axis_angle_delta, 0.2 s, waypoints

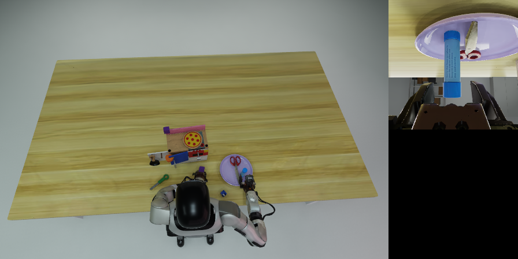R 216 -291 90, 87 -2 -50, 3 100 0, 44. L 270 -49 15, 63 -13 -77, -21 -98 -1, 30. Camera -110 -7 1299, 46 -1 -89, -4 -100 -1

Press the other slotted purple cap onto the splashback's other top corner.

right position: 0.0 0.0 0.0; rotation: 0.47 0.87 -0.14 0.2; gripper: 4.6
left position: -0.1 0.0 0.0; rotation: -0.93 0.34 -0.12 0.2; gripper: 0.0
